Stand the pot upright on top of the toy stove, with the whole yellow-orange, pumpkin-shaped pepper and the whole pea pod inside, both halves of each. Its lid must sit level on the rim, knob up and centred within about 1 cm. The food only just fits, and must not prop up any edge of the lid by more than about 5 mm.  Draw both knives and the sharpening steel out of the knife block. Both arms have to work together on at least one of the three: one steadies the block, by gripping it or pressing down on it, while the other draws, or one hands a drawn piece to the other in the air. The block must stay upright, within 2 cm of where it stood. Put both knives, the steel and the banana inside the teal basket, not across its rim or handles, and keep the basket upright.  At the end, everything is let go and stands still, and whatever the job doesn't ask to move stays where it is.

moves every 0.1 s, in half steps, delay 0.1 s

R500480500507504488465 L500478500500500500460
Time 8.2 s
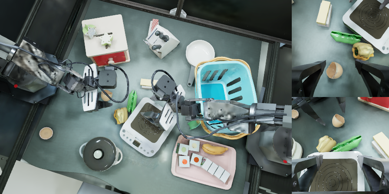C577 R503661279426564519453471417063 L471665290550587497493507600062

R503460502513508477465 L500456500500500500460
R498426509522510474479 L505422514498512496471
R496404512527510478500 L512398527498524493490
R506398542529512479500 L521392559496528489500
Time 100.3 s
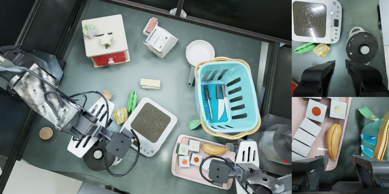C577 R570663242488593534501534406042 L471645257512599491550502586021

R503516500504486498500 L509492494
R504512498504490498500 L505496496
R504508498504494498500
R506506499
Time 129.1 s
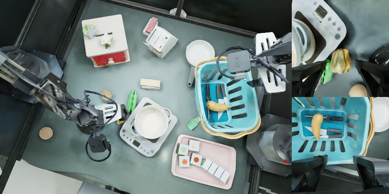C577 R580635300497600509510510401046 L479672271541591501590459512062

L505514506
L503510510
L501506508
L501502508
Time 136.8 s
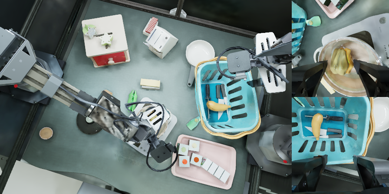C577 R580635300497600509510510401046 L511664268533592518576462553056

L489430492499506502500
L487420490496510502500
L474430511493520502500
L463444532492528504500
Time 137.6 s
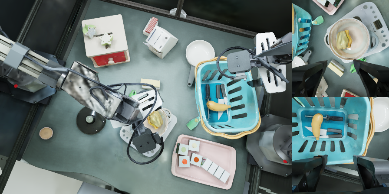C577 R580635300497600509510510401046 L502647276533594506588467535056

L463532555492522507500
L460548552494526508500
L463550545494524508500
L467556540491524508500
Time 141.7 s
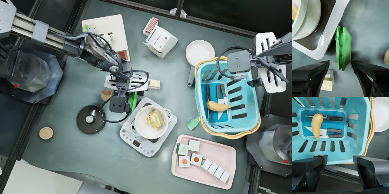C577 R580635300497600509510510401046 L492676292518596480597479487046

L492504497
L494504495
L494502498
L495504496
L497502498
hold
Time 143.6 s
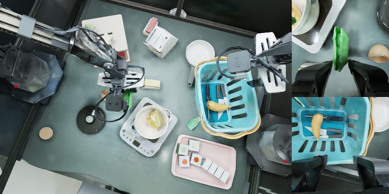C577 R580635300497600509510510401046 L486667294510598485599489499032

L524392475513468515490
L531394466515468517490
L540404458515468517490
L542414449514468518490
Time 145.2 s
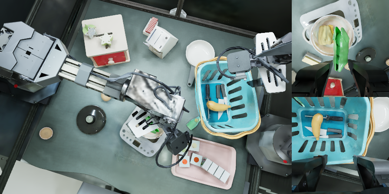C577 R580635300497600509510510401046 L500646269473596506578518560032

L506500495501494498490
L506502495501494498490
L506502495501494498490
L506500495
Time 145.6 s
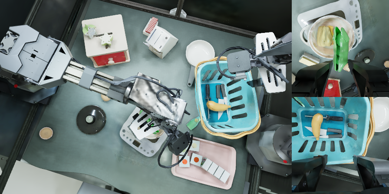C577 R580635300497600509510510401046 L500648269471596507576518563032

L505492496
L505488496
L506488499
L506488499
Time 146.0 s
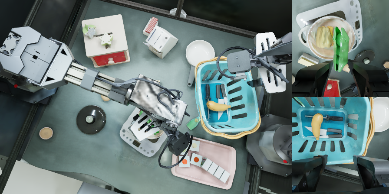C577 R580635300497600509510510401046 L500649269471596507575518563032

L507488498
L506488499
L504490498
L503492500
L503490500
L503492500
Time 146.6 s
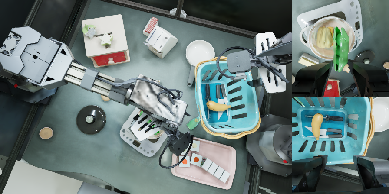C577 R580635300497600509510510401046 L501648268472596507575518563032

L502494501
L500494500
L500496500
L500496500
L500496500
L500496500
hold
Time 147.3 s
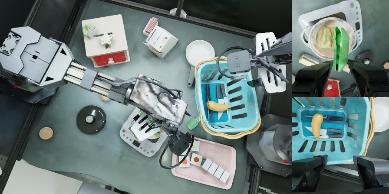C577 R580635300497600509510510401046 L501648268473596506575517563032

hold
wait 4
L498512499
L495526496
L492536497
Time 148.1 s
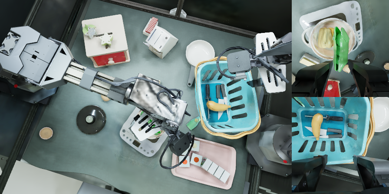C577 R580635300497600509510510401046 L501649268474596506576517563032

L490540497
L491530498
L491526498
L490524497
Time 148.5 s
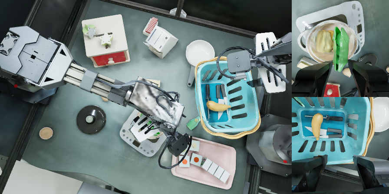C577 R580635300497600509510510401046 L501653268474596506576517563032

L490524497
L490522497
L490516500
L491518498
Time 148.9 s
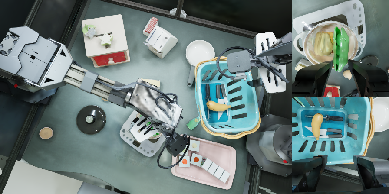C577 R580635300497600509510510401046 L500656267474596506576517563032

L491518498
L490522500
L492518501
L493514502
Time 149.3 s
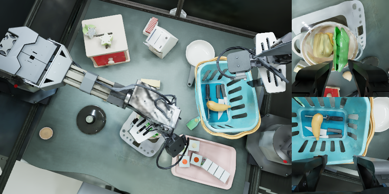C577 R580635300497600509510510401046 L500658267475597506576516563032

L493512502
L493512502
L494512501
L493512502
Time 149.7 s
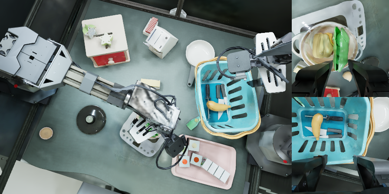C577 R580635300497600509510510401046 L500658267474596506576516563032

L493510502
L494508501
L499506502
hold
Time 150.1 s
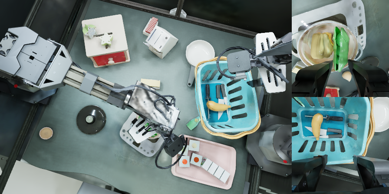C577 R580635300497600509510510401046 L499659267473596506576517563032

hold
L500504500
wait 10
L500500500500498500514
L500500500500498500509
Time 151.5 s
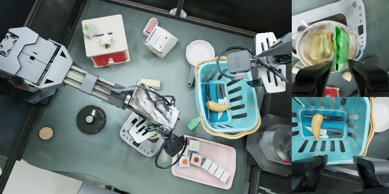C577 R580635300497600509510510401046 L499659267473596506575517563033

L500500500500498500506
hold
hold
hold
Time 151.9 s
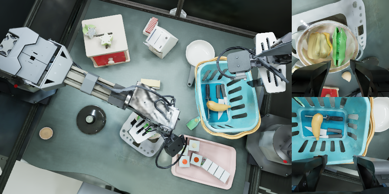C577 R580635300497600509510510401046 L499659267473596506575517564040

L504476501
L508452506
L507436510
L503434512
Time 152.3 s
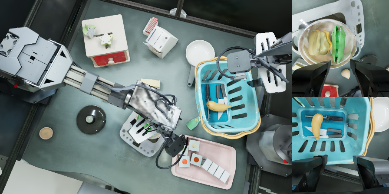C577 R580635300497600509510510401046 L499654267471596507575518564040

L476448522
L451454528498498493500
L449466527499498492500
L446488522498494489500
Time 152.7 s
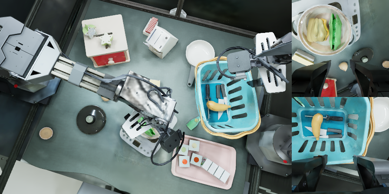C577 R580635300497600509510510401046 L492648271472596506574517565040

L444502518498492489500
L446506512498492489500
L454508508499494492500
L468504503499496494500
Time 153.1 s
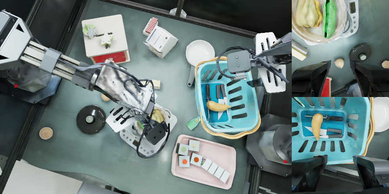C577 R580635300497600509510510401046 L483650274477597504571514569040

L474504498499498494500
L477504497
L477504497499498494500
L481504495
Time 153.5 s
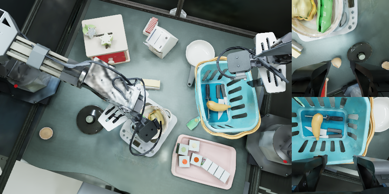C577 R580635300497600509510510401046 L479652275478598504570513570040

L484502498
L485504496500500497500
L485502496
L485502496499498494500
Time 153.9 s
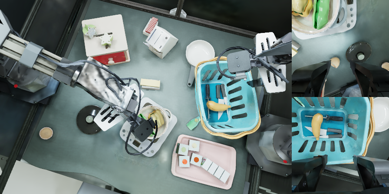C577 R580635300497600509510510401046 L477653275480598504569512571040

L490500497
L494498495
L497498498
L497498498
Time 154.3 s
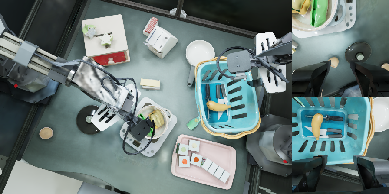C577 R580635300497600509510510401046 L476653275481598503569511572040

L498498496
L498496496
hold
hold
hold
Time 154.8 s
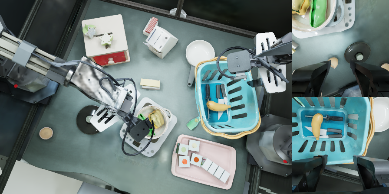C577 R580635300497600509510510401046 L476653274482598503569511572040

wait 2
L477512500500498497500
L453524499499494494500
L436534491499490492500
L430536487500490490500
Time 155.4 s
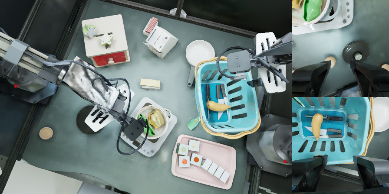C577 R580635300497600509510510401046 L469656274485599502566509574040

L434536487499490492500
L435536483498490489500
L436538481500488487500
L455528486499492492500
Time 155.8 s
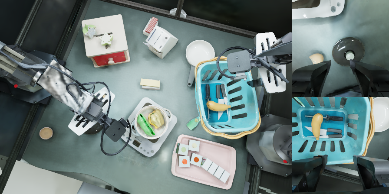C577 R580635300497600509510510401046 L457662271492600500561505579040

L463532489499492492500
L469536494502488491500
L476530495500490493500
L485532496502494494500
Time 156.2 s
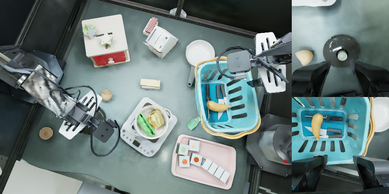C577 R580635300497600509510510401046 L451666269498600499556502583040

L494532501501494496500
L494534501502496497500
L496526502
L495526504
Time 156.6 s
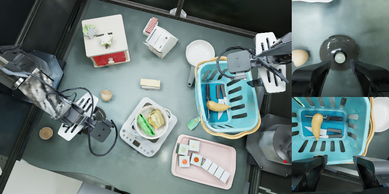C577 R580635300497600509510510401046 L451669268502600498553501585040

L496528505
L496528505
L496528505
L496528505
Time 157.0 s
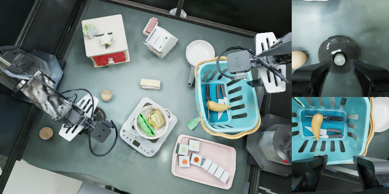C577 R580635300497600509510510401046 L451672268502600498553501585040

L496526505
L496522505
L496516505
L496514505
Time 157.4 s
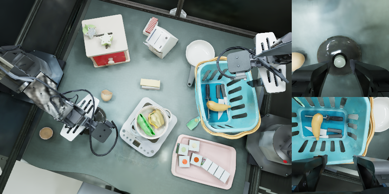C577 R580635300497600509510510401046 L451673268502600498553501585040

L496514505
L496514505
L496514505
L496510502
L499506502
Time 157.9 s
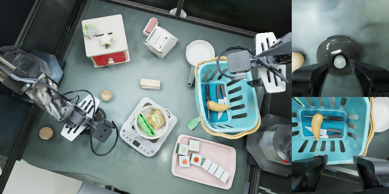C577 R580635300497600509510510401046 L451675269501600499553500585040

hold
hold
hold
hold
L500500500500500500460
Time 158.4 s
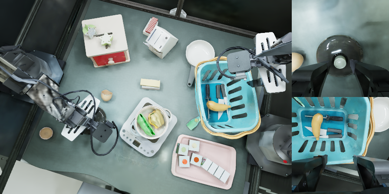C577 R580635300497600509510510401046 L451675269501600499553500585040

L500500500500500500460
L500500500500500500474
L500500500500500500475
L499500502500500500475
hold
L502474501
L504448501
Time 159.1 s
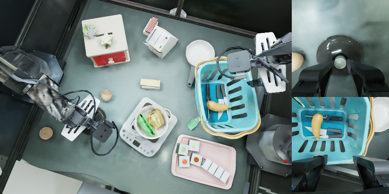C577 R580635300497600509510510401046 L450675269500600500553500585025

L536416495498498499490
L570394488495496496490
L597392488496494495490
L611398489496494495490
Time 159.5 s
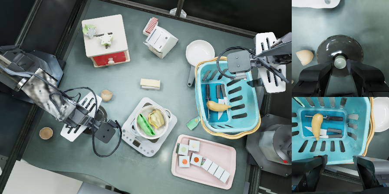C577 R580635300497600509510510401046 L460659268499600500551500586025

L620410488498496496490
L623418491498496499490
L610432494497496498490
L596444496
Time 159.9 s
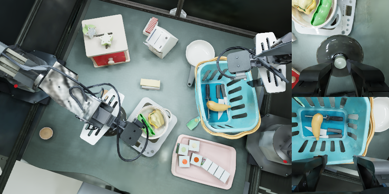C577 R580635300497600509510510401046 L479647267499600500550500587025

L589450495498496496490
L564462496
L565466497
L578466497
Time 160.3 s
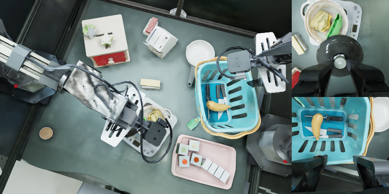C577 R580635300497600509510510401046 L488644266499600501548500588025

L581466496498498496490
L577480498498496496490
L570488498496496495490
L556492500496496495490
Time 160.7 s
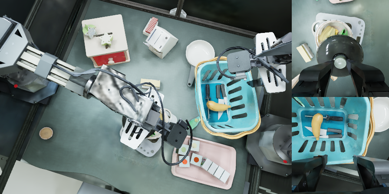C577 R580635300497600509510510401046 L501643265498600501547500588025

L542498502496498495490
L532502501496498495490
L526504499496500495490
L522492501498500493490
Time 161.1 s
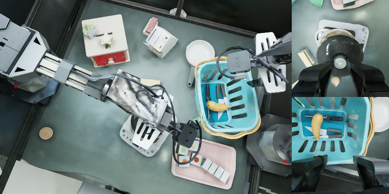C577 R580635300497600509510510401046 L505647264498600501546500589025

L519492502498500493490
L515490504496500492490
L513492503496500492490
L508496503
